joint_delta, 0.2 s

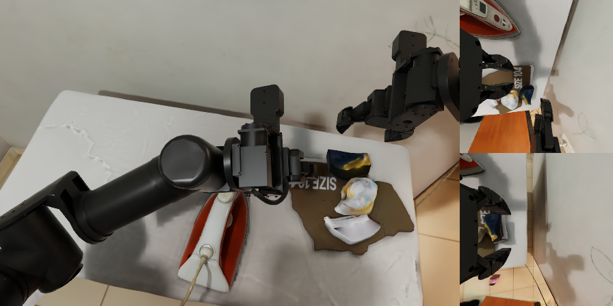R joints -87 -24 62 -37 -111 77 -44, 636 -229 102, 29 6 -96, 2 -100 -6, 89. L joints -52 14 -54 -96 122 23 78, 502 -102 100, 42 -36 -83, 5 -91 42, 31. Camera 159 -32 711, 51 11 -85, 21 -98 0

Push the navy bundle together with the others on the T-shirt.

R505527537543561485585458 L500500500500500500500499
